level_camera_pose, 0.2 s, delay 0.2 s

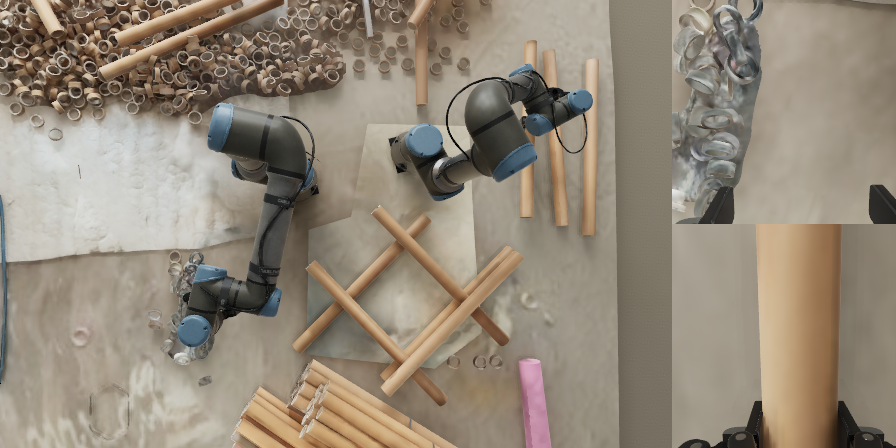R 835 1618 413, -1 100 0, 100 1 -4, 46. L -264 1400 -229, 0 100 0, 96 0 29, 87. Camera 1663, 7 100 3, 100 -7 0
R709905353499600500600501496046 L434850193500600500596500529087

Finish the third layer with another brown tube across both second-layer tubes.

R705877342499600500600501493006 L434850193500600500596500529088
